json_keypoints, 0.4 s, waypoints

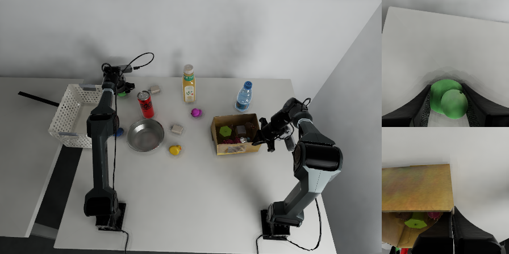R 287 -244 92, -8 42 -90, -99 -12 3, 3. L 587 385 18, 36 14 -92, 23 -97 -5, 44. Camera -167 -8 939, 52 3 -85, 5 -100 -1
{"right": {"points": [296.0, -295.1, 200.3, 298.6, -242.7, 91.7, 275.3, -245.5, 92.3]}, "left": {"points": [544.0, 368.1, 129.1, 594.6, 353.4, 16.6, 579.6, 415.7, 20.0]}}

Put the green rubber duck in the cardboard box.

{"right": {"points": [295.2, -294.7, 200.8, 294.7, -241.9, 92.6, 274.8, -244.4, 93.4]}, "left": {"points": [542.4, 306.9, 170.2, 593.0, 301.1, 61.1, 592.6, 321.0, 61.7]}}
